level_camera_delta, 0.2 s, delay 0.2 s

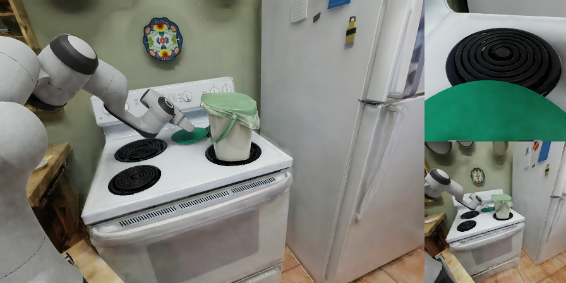R -143 385 1001, 59 74 34, 47 3 -88, 29. Camera 438, -4 43 90, 100 9 0

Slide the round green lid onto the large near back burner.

R502494498495499503502
